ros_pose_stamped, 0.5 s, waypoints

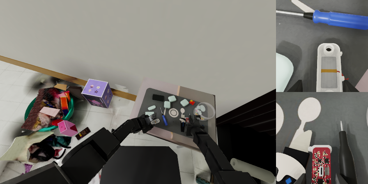R 419 -315 16, 71 0 -70, 1 -100 0, 29. L 426 -72 13, 31 -69 -65, -91 -40 -1, 41. Base. Camera 218 26 764, 51 0 -86, 1 -100 1
right_pose: {position: {x: 0.4187, y: -0.3151, z: 0.0162}, orientation: {x: -0.923, y: -0.004, z: -0.386, w: 0.001}}
right_gripper: {position: 0.0293}
left_pose: {position: {x: 0.4256, y: -0.0715, z: 0.0130}, orientation: {x: 0.759, y: -0.498, z: 0.354, w: 0.224}}
left_gripper: {position: 0.0407}
base: {forward: 0.0000, left: 0.0000, turn_left: 0.000}

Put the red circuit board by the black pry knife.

right_pose: {position: {x: 0.4137, y: -0.3052, z: 0.0362}, orientation: {x: -0.923, y: -0.004, z: -0.385, w: 0.002}}
left_pose: {position: {x: 0.4175, y: -0.0596, z: 0.0250}, orientation: {x: 0.764, y: -0.506, z: 0.334, w: 0.220}}
left_gripper: {position: 0.0424}
base: {forward: -0.0002, left: -0.0002, turn_left: -0.001}
